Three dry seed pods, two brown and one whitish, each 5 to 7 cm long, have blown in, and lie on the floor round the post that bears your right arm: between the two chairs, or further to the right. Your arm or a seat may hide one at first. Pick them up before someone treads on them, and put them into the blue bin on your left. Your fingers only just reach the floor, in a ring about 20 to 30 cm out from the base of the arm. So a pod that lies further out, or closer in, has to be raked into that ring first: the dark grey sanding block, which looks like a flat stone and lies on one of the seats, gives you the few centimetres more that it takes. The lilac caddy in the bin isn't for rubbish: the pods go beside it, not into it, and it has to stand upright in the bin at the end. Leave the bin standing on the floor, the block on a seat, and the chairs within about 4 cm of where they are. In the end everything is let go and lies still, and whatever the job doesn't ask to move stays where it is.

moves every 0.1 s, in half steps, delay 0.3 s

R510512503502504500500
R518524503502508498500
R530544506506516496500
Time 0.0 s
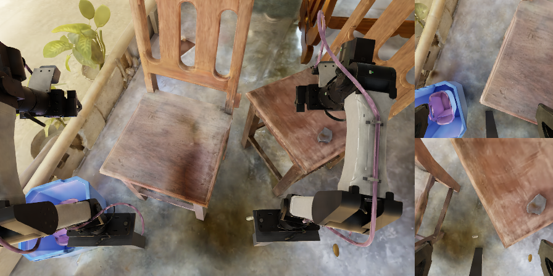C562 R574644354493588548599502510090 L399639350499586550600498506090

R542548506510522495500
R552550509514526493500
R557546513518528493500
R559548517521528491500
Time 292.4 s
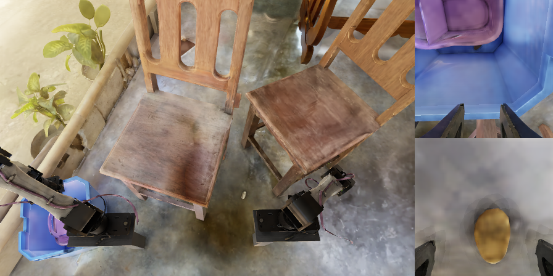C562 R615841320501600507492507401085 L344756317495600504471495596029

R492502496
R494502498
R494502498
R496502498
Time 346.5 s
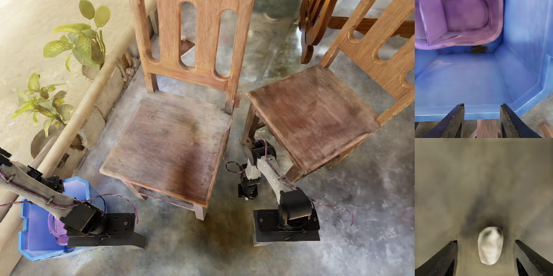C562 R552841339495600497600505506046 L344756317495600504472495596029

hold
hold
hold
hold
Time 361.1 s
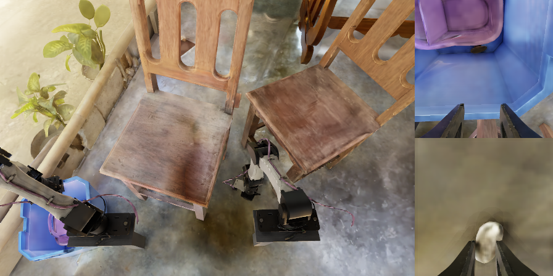C562 R557841338496600493540508591017 L344756317495600504472495596030

R500500500500500498505
hold
hold
hold
hold
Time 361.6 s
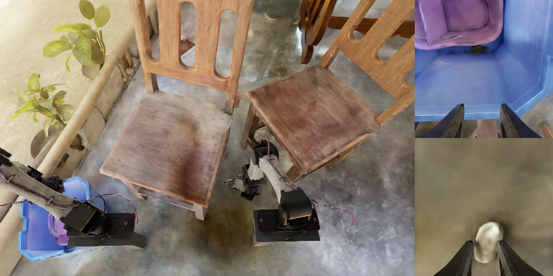C562 R557841338497600493539507592021 L344756317495600504472495596030

R502500504500504502500
R506500508502506502500
R507500514502508502500
R509500517504510500500
R513500519504512500500
R515500521504512500500
R515500523504512500500
R513500525506512502500
R513500521504512502500
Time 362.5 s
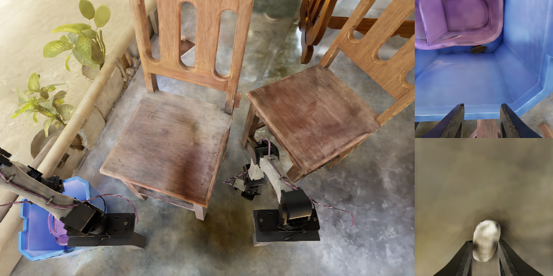C562 R558841338497600494541507591021 L344756317495600504472495596030

R515500521504512500500
R511500519504510500500
R507500512502508500500
R506500506
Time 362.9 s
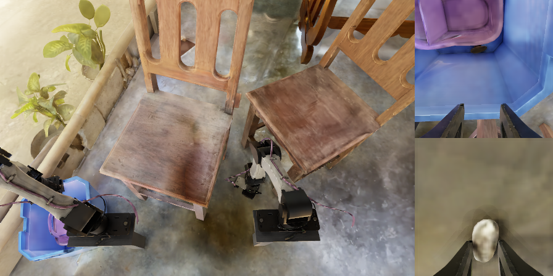C562 R559841341497600496545505589021 L344756317495600504472495596030

R506500506
R506500506
R506500504
R504500502
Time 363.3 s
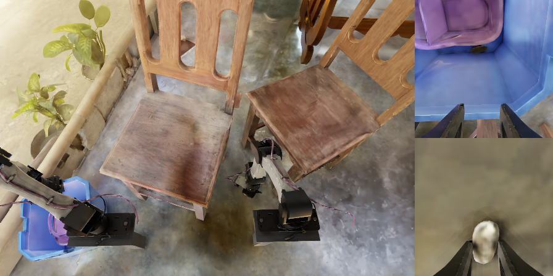C562 R560841342497600497547504588021 L344756317495600504472495596030

hold
hold
hold
R500500500500500500507
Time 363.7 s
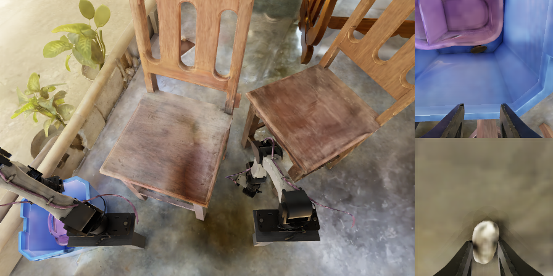C562 R560841343496600497548504587021 L344756317495600504472495596030

R500500500500500500507
hold
hold
hold
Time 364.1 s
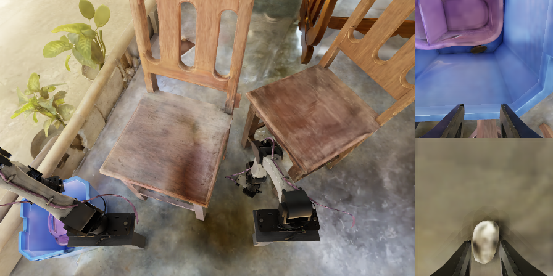C562 R560841343496600497549504587027 L344756317495600504472495596030

hold
R496500502500504500500
R490500501500508500500
R490500501500506500500
R492500500
R494500500
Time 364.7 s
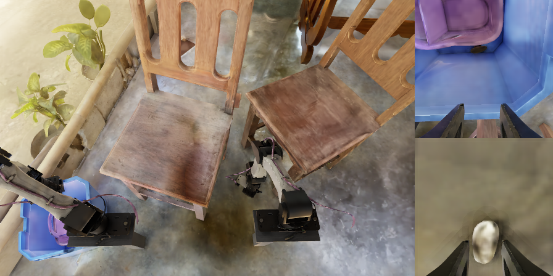C562 R560841343496600497550504587027 L344756317495600504472495596030

R494500500
R494500500
R494500498
R496500498
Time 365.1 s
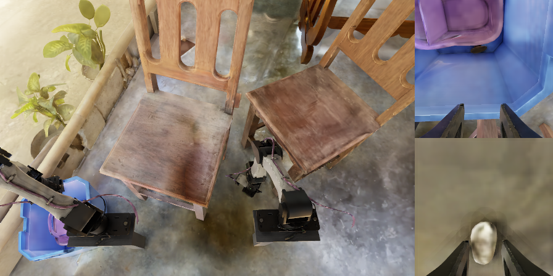C562 R560841343496600497553504585027 L344756317495600504472495596030

hold
hold
hold
R500500498500500500495
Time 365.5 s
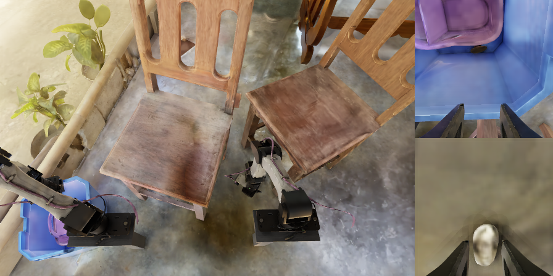C562 R559841343496600497552504585027 L344756317495600504472495596030

R500500500500500500495
R500500498500500500492
R500500500500500500492
R500500500500500500492
R500500500500500500492
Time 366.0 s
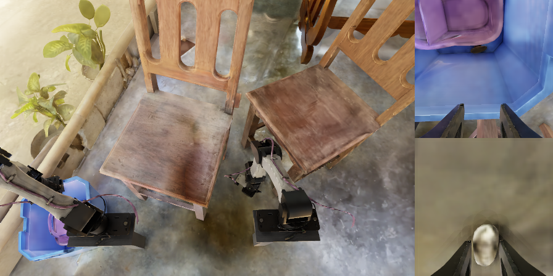C562 R559841343496600497552504585021 L344756317495600504472495596030

R500500500500500500494
R500500500500500500494
R500500500500500500495
R500500500500500500506
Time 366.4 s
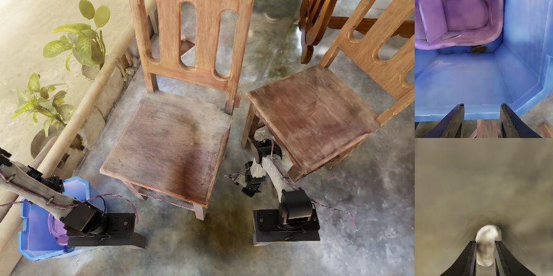C562 R559841343496600497552504585014 L344756317495600504472495596030

hold
hold
hold
hold
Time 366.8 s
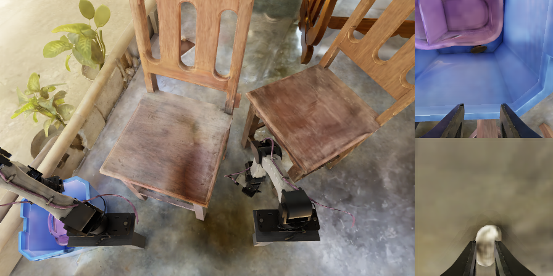C562 R559841343496600497552504585014 L344756317495600504472495596030

R500494506
R499488510
R499476516498500500500
R499464522
R498448532498500500500
R495430554
R491432590510500501500
R487440625520500501500
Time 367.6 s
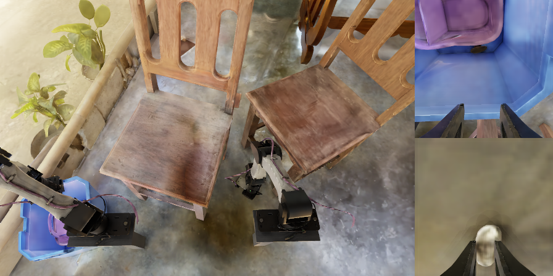C562 R560841337497600492552508585014 L344756317495600504472495596030

R484452641526500503500
R484456633524500503500
R487456625522500503500
R487458621522500503500
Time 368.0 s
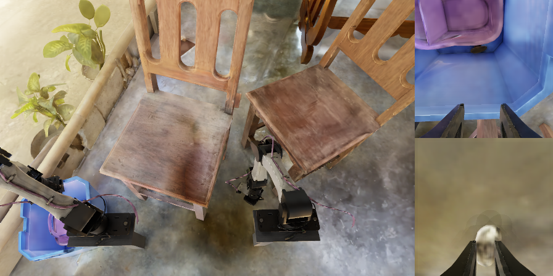C562 R561838330498599485552514584014 L344756317495600504472495596030

R487460617522500503500
R488466600518500501500
R492474572514500501500
R496484538506500500500
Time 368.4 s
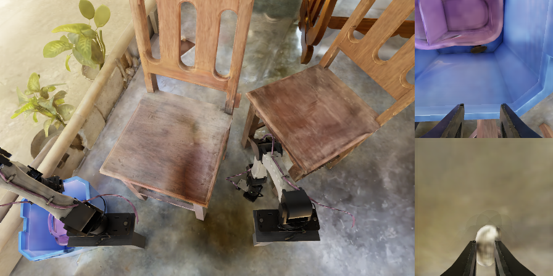C562 R560836337497599489552511585014 L344756317495600504472495596030

R499494512
hold
hold
hold
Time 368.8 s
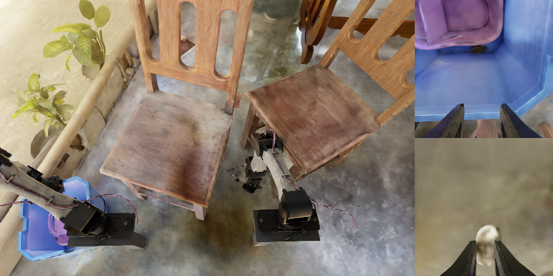C562 R559833345497600494552507585014 L344756317495600504472495596030

hold
hold
R498492502502502500500 L506490508502508504500
R494484500502504502500 L511478515504518508500
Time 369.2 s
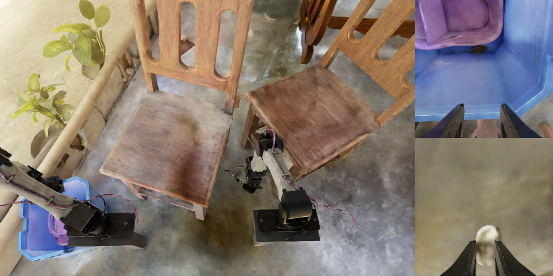C562 R559833345497600493552507585014 L344756317495600504472495596030

R490472501502508502500 L521462523505532514500
R486464505504512502500 L516442535509542521500
R481456509506514504500 L509430549513550527500
R477450511508516504500 L507430550512552529500
R475442509508520506500 L511434547510554529500
R472438506508522508500 L517436545511556527500
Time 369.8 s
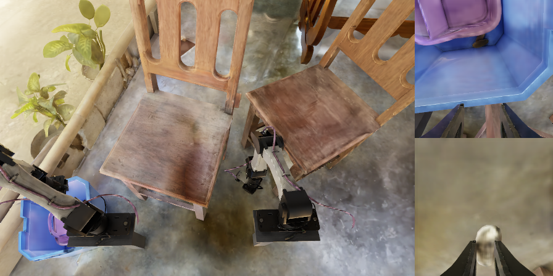C562 R559828343497600492555508583014 L350752318494600505484494599030

R466430506507526510500 L518438543509556527500
R462426506507528510500 L517438545510556529500
R460422504505528512500 L519440545510556529500
R460422504505530512500 L521442545508556529500
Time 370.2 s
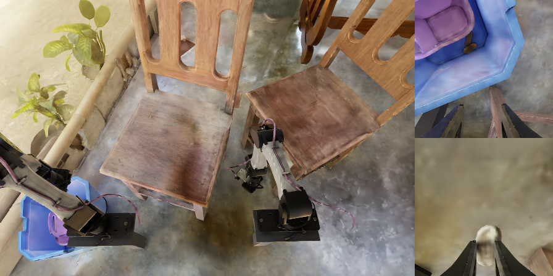C562 R557819341496600493562508578014 L354742324485598513511488599030

R462422500505532514500 L521442545508556529500
R462422498503532514500 L523444547508556529500
R460420494503532514500 L526446544508556529500
R460420496501530512500 L528446544508556529500
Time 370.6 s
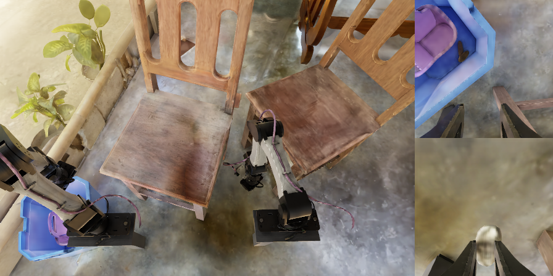C562 R553806340493600494571509570014 L359734330479595522538487592030

R460420494501530512500 L530448544508554529500
R462420494501530512500 L531448546508554529500
R465420488499532514500 L534450544508554529500
R465420484497532514500 L534452540508554529500
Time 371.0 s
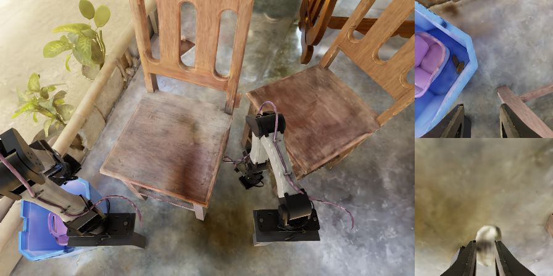C562 R548791338488599496580512559014 L366726336476592532565491575030

R465420482495532514500 L536454538508554531500
R465420480493530512500 L540456538508554531500
R467420478493530512500 L542456540508554531500
R467420474491530512500 L540454540510554531500
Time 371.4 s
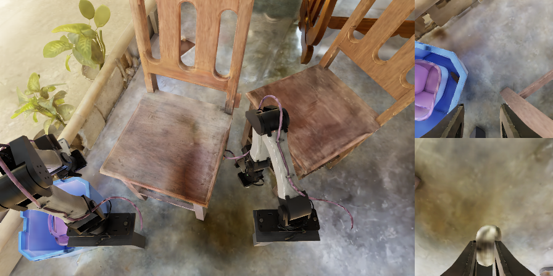C562 R544779337484599498586515548014 L372721341476588540581496558030

R470420472489530511500 L540456540510554531500
R472420470487530511500 L544458537510552531500
R472422468487530511500 L548460537510552529500
R474422466487530509500 L550460537512552529500
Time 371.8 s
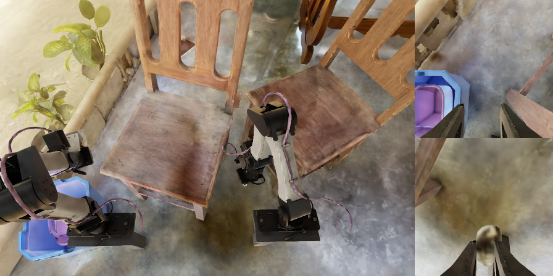C562 R540766335480598499591519536014 L380715346478584549594504534030

R474422464485530509500 L550460537512552531500
R476422463483530509500 L552460535512552531500
R478422463483530509500 L554460535514552531500
R478422459482530507500 L552460535516552529500
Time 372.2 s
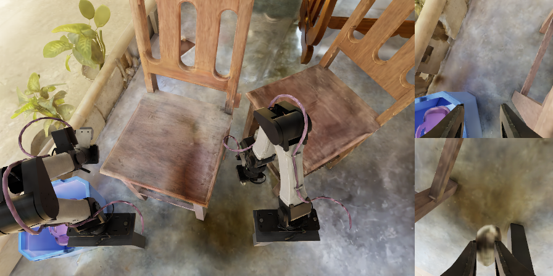C562 R536752332476597500594524523014 L388711351483581557599515508030

R481424455480528507500 L556462533518552529500
R481424455478528507500 L558460533520552529500
R482424457478530507500 L562458534522552529500
R480424463476532507500 L562456536522550529500
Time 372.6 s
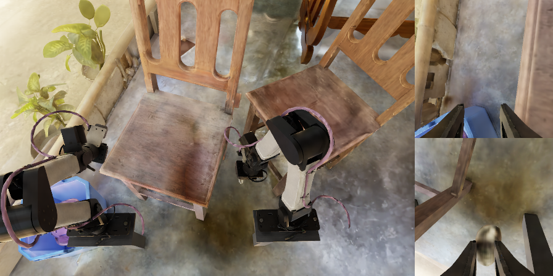C562 R532737330471596501595529509014 L399708354491577563594527479030

R475424477478534507500 L562458534524550529500
R470424490478534507500 L564458532524550529500
R468428502480534507500 L566458530526550528500
R465432508480534507500 L569456528528550528500
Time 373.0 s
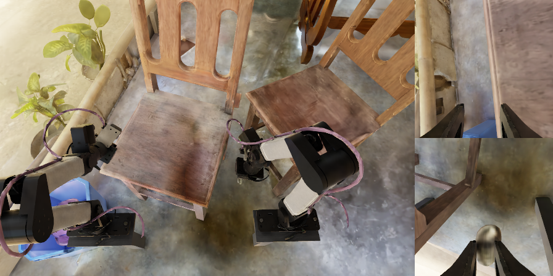C562 R530726327468595499595532495014 L409705356499574567583538459030

R465438518482532507500 L569458526531550526500
R463440524482532507500 L571458524531550526500
R462444530484530507500 L573458522533548524500
R462452532486530507500 L577458520533548524500
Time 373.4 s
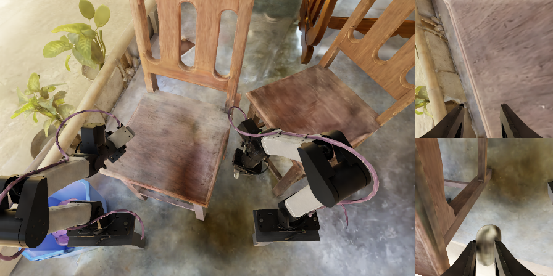C562 R526715329466594497592533478014 L420703358509571570565549442030

R464464530484528507500 L577462516533548524500
R466472530484526505500 L579464514533548524500
R464476532484524505500 L580466511533548524500
R462478536486524505500 L582466509533548522500
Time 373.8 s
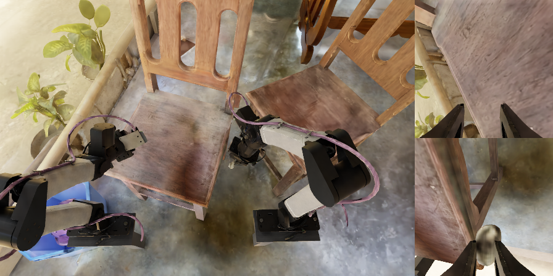C562 R521705335462593498586534463014 L431701358520566573542561433030

R460482538486524507500 L582466505535548520500
R458484538486522507500 L584466503537546520500
R456488538486522507500 L588466499537548518500
R452492537488522507500 L588468497539548516500
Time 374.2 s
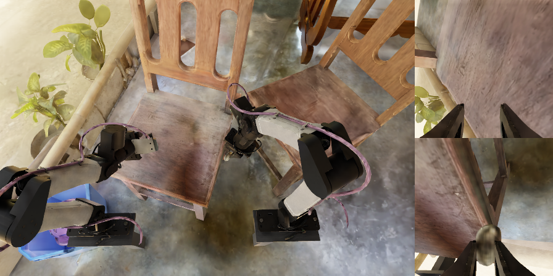C562 R516701342461592497580533449014 L444700357532562572513572432030

R450496537488520507500 L588468495539546516500
R448500535486520507500 L591466491539546514500
R446504537486520507500 L595464485541546512500
R446508535486520505500 L593460485543546510500
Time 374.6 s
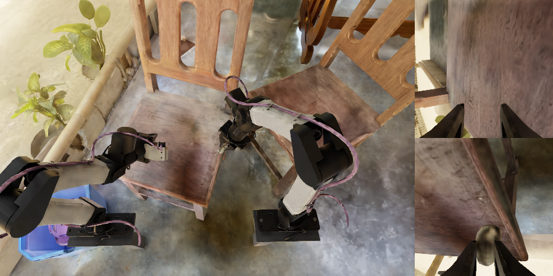C562 R511700348459591497573531440014 L457700354544558569489579440030

R448512529488516505500 L589460485542542508500
R452514525490514505500 L579458486540538504500
R459512522490512505500 L571456490536532502500
R467508518494508506500 L552454501530520498500
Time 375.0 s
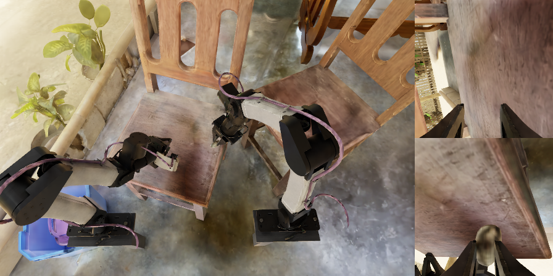C562 R505700354457590495567528431014 L469702349555555563467583455030

R469506518496506506500 L546454501528518496500
R469508514496506506500 L544454502526516493500
R469508514496506506500 L544458500524516493500
R471510514498504506500 L542460500523514491500
